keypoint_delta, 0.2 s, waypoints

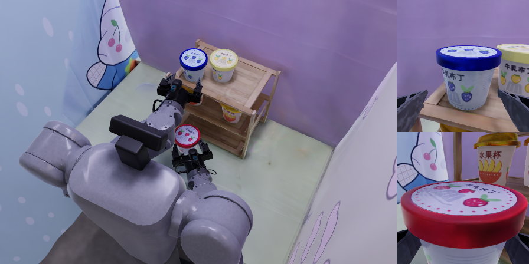R -42 971 615, -24 15 96, 97 1 24, 75. L -39 782 744, 25 14 96, 97 -1 -25, 82. Camera 1107, 0 83 56, 100 0 0

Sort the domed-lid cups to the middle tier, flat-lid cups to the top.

R514464500504498501495498499 L470500494505501498496500501
